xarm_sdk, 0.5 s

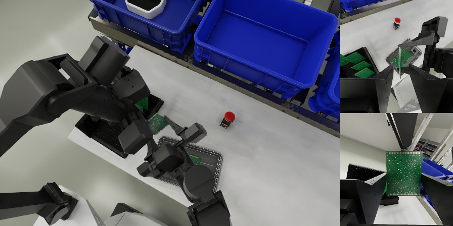R 296 99 239, 55 83 -7, 77 -48 43, 57. L 285 129 292, 29 -45 -85, -58 -78 21, 27. Camera 142 -1 770, 35 15 -92, 42 -91 1
right.set_servo_cartesian([296.1, 99.1, 238.8, 99.2, -64.5, 138.0])
right.set_gripper_position(565)
left.set_servo_cartesian([284.9, 128.8, 292.5, 165.9, -29.2, -29.6])
left.set_gripper_position(265)

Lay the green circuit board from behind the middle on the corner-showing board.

right.set_servo_cartesian([296.0, 99.0, 239.0, 99.4, -64.5, 137.8])
right.set_gripper_position(499)
left.set_servo_cartesian([287.5, 194.0, 341.1, 173.9, -38.9, -18.3])
left.set_gripper_position(710)
